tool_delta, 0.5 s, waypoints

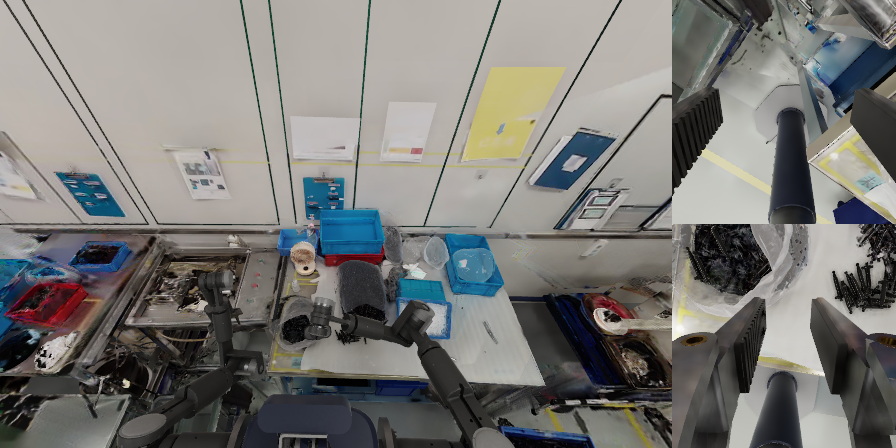R -67 1082 459, -5 93 38, 99 0 13, 29. L -449 1154 506, 1 100 -6, 78 3 63, 74. Camera 1315, 0 71 70, 100 -1 0

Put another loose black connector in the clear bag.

R494637626501500503502 L500500500
